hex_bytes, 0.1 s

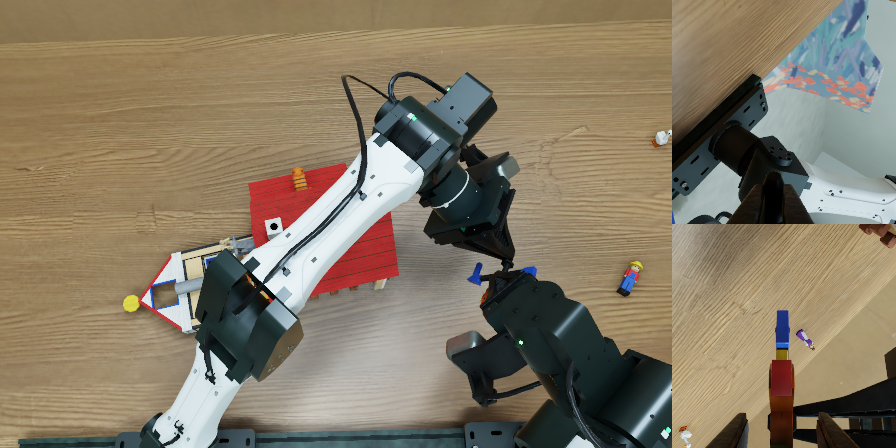R 205 660 158, -10 73 68, -68 -55 48, 29. L 211 672 207, 68 57 -46, 60 -80 -9, 8. Camera 906, 0 94 34, 100 0 0

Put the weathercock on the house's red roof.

800800800800800800BBB800800800800800800FFF
